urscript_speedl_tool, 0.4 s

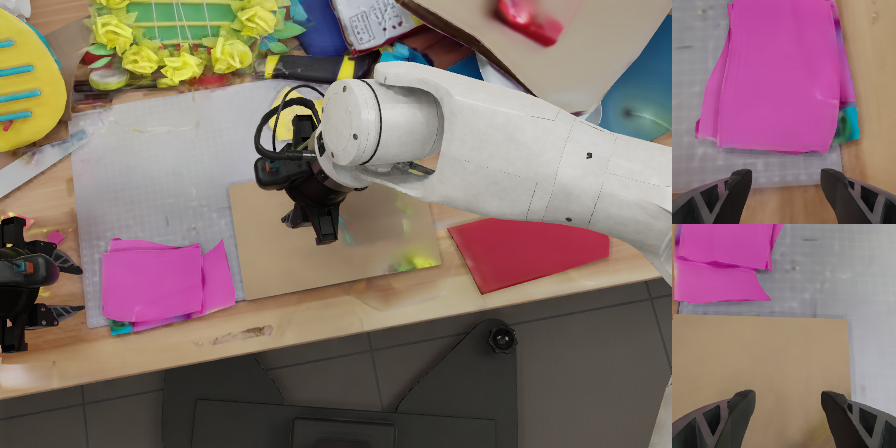R -63 821 220, -44 89 -7, -20 -2 98, 40. L -328 840 117, 38 93 4, 11 -1 -99, 40. Camera 893, -1 97 23, 100 1 0

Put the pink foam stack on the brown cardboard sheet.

speedl(in_tool([0.158, -0.077, 0.092, 0.06, -0.02, 0.03]), a=5) # right
rq_move(133) # right
speedl(in_tool([0.000, 0.000, 0.000, 0.00, 0.00, 0.00]), a=5) # left
rq_move(133) # left
